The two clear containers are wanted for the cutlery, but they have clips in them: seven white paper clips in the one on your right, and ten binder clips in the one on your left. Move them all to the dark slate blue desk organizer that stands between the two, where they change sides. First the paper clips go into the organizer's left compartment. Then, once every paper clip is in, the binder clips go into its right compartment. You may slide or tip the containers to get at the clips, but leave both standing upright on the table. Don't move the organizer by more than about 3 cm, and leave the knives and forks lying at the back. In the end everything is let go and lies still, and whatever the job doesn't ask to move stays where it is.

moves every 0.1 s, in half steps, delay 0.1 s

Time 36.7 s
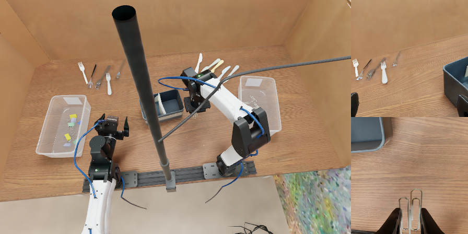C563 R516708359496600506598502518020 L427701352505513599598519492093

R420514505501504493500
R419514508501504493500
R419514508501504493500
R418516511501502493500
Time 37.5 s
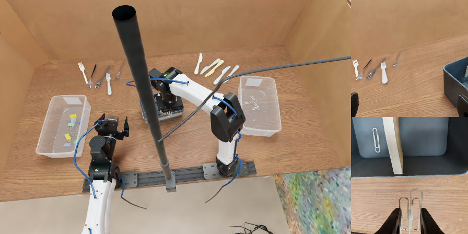C563 R485707361496600506597503523020 L427701352505513599598519492093

R426526536503498492500
R430530543502498490500
R433534548502498490500
R439552543502498490500
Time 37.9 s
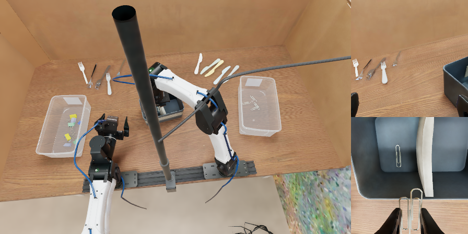C563 R472708367495600506597503524020 L427701352505513599598519492093

R447566536503498492500
R465588520500498491500
R480598510500498491500
R494580501499498489500
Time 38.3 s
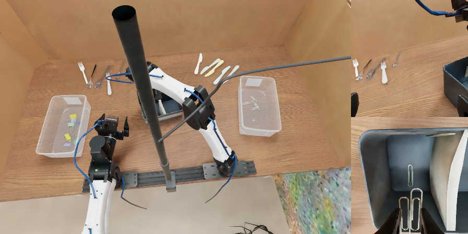C563 R464714373495600507597503525020 L427701352505513599598519492093

R508586489494498485500
R510590488497498486500
R511594487497498486500
R514588484494498485500
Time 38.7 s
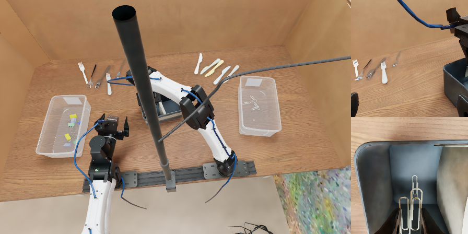C563 R462722375493599509597505525020 L427701352505513599598519492093

R512576485494498485500
R513572486497498486500
R513568486497500486500
R514566484494500485500
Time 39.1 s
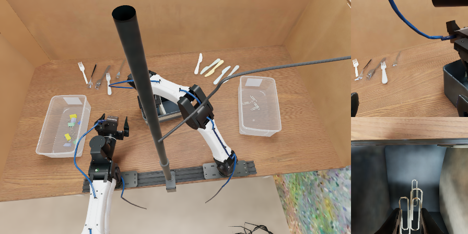C563 R462727375493599508597505525020 L427701352505513599598519492093

R513562486497498486500
R513564486497498486500
R514564484497498486500
R514560484497498486500
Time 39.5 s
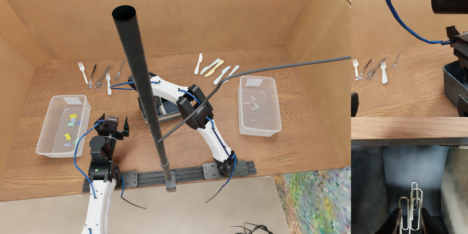C563 R462730375493599508597505525020 L427701352505513599598519492093

R514554484497498486500
R515550486497498486500
R515548486497498486500
R515548486497498486500
